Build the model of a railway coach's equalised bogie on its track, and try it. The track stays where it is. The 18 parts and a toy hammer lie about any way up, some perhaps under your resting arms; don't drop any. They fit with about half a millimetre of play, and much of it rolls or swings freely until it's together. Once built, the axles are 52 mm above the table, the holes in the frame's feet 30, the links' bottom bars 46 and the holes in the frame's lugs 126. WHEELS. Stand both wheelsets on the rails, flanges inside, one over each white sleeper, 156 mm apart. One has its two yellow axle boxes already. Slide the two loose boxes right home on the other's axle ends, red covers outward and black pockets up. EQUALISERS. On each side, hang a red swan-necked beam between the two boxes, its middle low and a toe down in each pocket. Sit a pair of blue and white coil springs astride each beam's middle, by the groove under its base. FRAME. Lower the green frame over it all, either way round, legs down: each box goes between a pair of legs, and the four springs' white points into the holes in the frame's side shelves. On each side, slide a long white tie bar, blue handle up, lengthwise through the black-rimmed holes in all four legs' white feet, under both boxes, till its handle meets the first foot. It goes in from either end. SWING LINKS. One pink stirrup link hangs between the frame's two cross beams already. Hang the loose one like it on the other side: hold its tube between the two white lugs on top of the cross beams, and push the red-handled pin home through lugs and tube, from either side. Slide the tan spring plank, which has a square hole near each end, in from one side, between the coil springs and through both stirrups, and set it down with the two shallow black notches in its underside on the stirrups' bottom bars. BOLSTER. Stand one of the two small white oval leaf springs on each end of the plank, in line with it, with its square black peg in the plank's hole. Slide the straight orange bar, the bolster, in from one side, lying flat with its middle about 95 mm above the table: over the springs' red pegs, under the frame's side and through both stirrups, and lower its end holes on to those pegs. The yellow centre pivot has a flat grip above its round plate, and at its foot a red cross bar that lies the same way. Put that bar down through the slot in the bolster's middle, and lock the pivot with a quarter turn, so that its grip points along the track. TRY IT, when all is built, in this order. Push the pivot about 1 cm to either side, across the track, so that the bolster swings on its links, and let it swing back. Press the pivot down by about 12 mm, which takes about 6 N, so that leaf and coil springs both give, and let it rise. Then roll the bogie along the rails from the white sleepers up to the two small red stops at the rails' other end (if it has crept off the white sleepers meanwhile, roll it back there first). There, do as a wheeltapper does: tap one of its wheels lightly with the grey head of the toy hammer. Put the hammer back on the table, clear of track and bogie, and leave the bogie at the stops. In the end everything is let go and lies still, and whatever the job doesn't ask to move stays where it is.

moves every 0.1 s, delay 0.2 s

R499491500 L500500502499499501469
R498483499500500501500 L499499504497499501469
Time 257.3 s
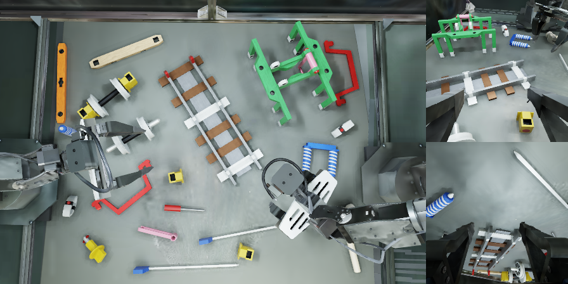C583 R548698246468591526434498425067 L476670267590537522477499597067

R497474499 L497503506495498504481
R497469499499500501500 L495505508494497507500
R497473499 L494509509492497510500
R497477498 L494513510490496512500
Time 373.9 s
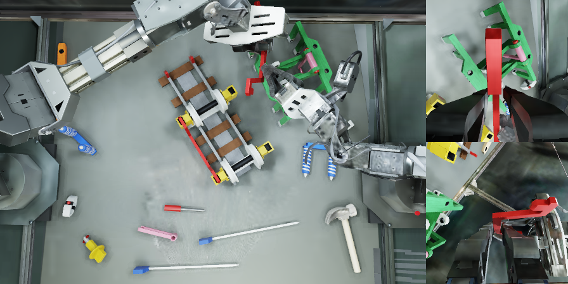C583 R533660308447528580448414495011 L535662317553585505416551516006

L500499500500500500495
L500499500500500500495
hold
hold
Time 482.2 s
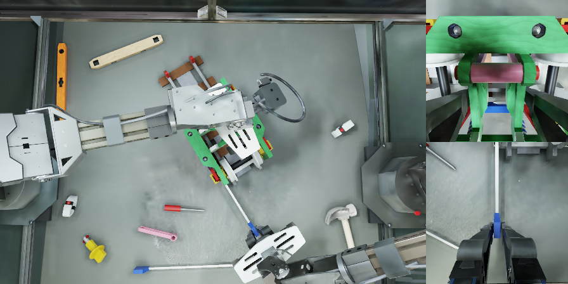C583 R533701224488597523585498552009 L513688280499600501448499585053

R498499504 L504500492
R498499500 L504499493
R499498498 L504499494
R498498498500501501491 L504500494
R498498498 L503500494
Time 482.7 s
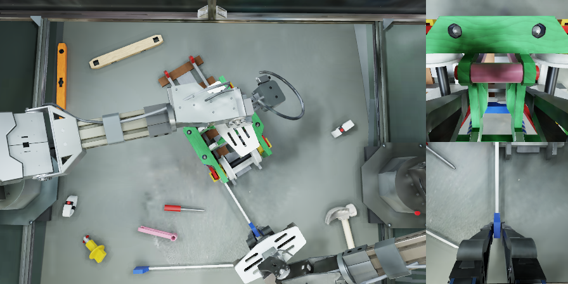C583 R533701224488597523585498552009 L513688280500600501448499585053

R498499498 L502500496
R498499499
R498498499
R498498499
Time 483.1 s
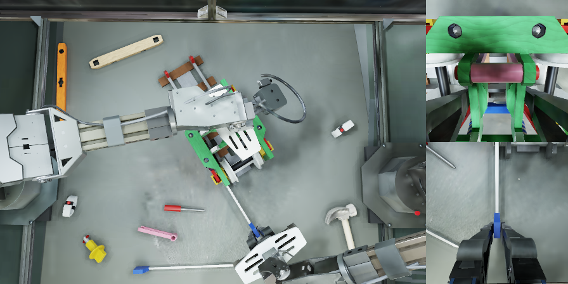C583 R533701223488597522585499552009 L514688278500600501448500585053

R498499499
R498499499
R498499499
R498499500
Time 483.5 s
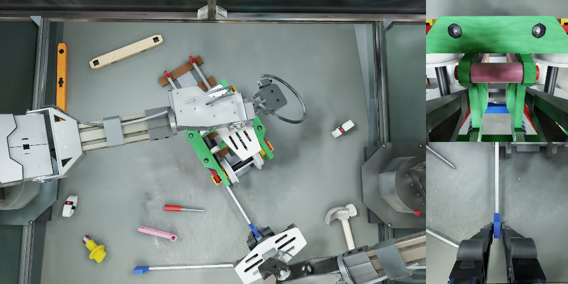C583 R533701223488597522586499551009 L514688278500600500448500585053

R498500501
R498500502
R498501502
R498501502
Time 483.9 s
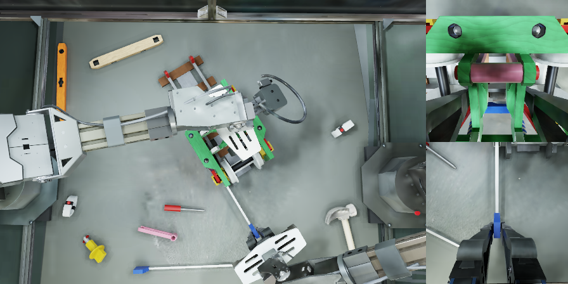C583 R532701223488597522586499551009 L514688278500600501448500585053

R497500503
R498501503
R497501503
R497500504
R497501504
R497501504
R497501503
R497501503
R497500504
R496500505
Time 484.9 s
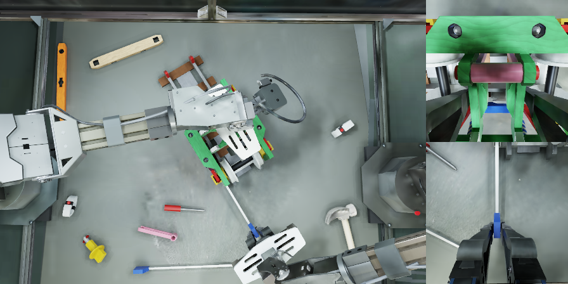C583 R532701224488597522586499551009 L514688279500600501448499585053

R496501506
R496501505 L502499498
R497501505 L501500498
R497500504 L502500497
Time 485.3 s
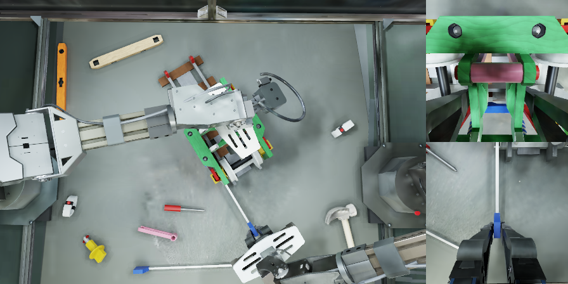C583 R532701224488597522586499552008 L514688279500600501448499585053

R497500504 L501500498
R497500504 L501500498
R497500504 L502499498
R498500504 L502500497
R497501505 L502500497
R496501507 L502500497
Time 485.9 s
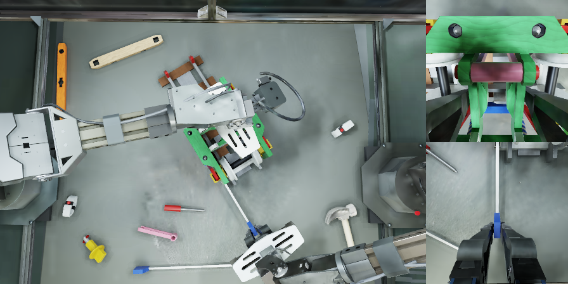C583 R531701225488597522586499552008 L514688280499600501448499585053

R495501508 L502500497
R494500510 L502500496
R500500500 L502500496
R500500500 L503499495
L504499494
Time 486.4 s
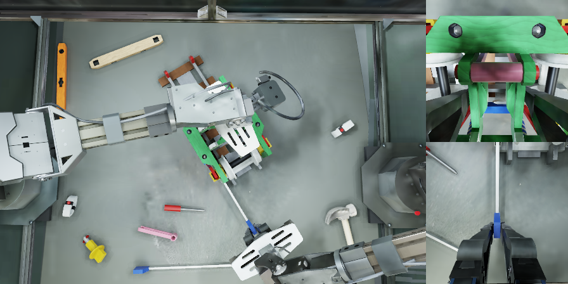C583 R531701225488597522585499552008 L513688280499600501448498585053

L503500494
R501500498 L503500494
R503500495 L504499494
R504500495 L503499494
R505500494 L503500495
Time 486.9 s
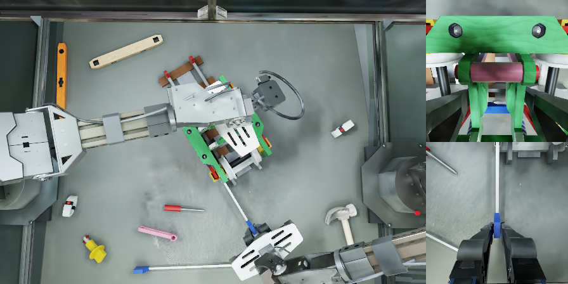C583 R531701225488597522586499551008 L513688280499600501448499585053

R506500494 L503499497
R506501493 L501500497
R506501494
R507501495
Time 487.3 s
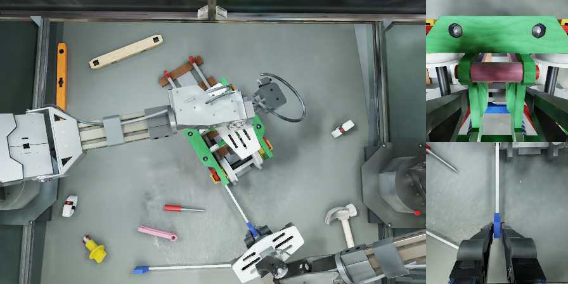C583 R532701224487597522586500551008 L514688279500600501448499585053

R508501494
R509501493 L499500502
R508501494 L499500502
R508501494 L499500503
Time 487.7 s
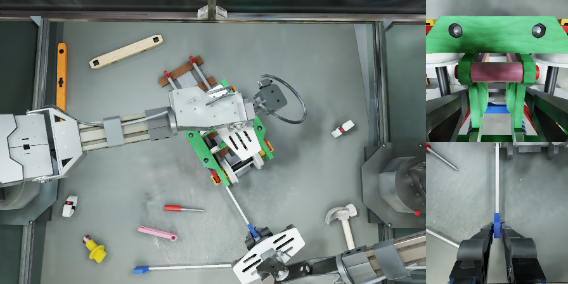C583 R532701223487597522586500551008 L514688278500600501448500585053

R507501496 L499499504
R508501496 L498500503
R508501496 L498500503
R508501496 L499499502
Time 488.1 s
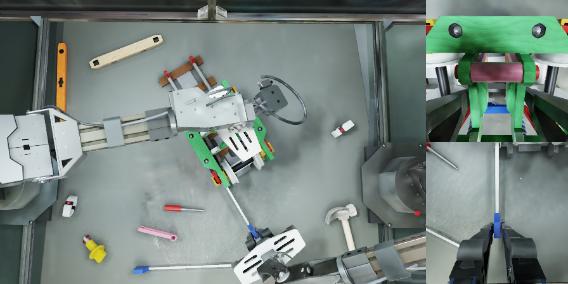C583 R532701223487597523586500551008 L515688278501600500448500585053

R506501496 L498500502
R504500497
R503500499 L498500501
R502500499 L499500501
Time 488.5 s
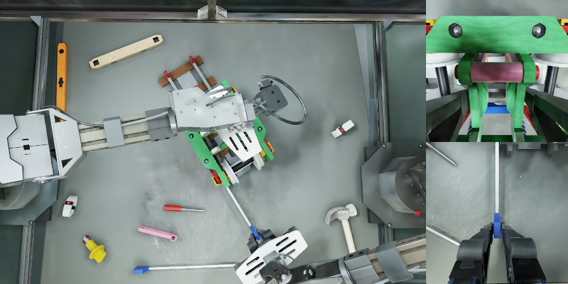C583 R533701222487596523585499552008 L515688278501600500448500585053

hold
hold
hold
hold
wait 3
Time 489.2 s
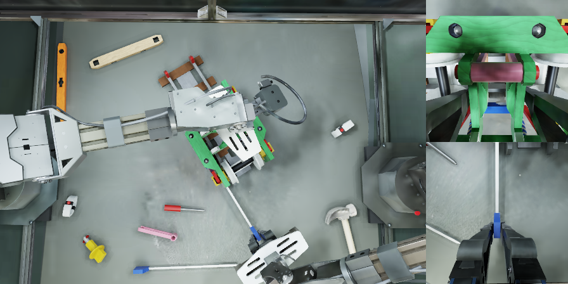C583 R533701222487597523585499552009 L514688278500600500448500585053

hold
hold
hold
R500500501
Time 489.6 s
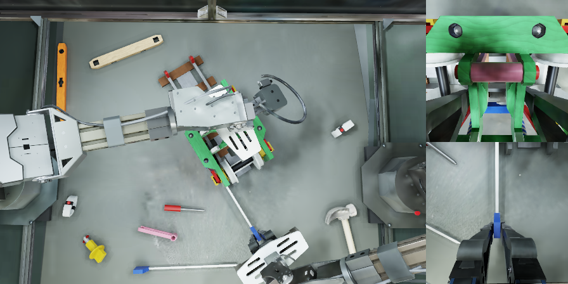C583 R534701222487597523585499552009 L514688278500600501448500585053

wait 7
R498499501
R497499503
R497499502
R498499502
R498499502
R498499502
R498499502
R498499502
R496498503
R495498504
R495498504
R495498504
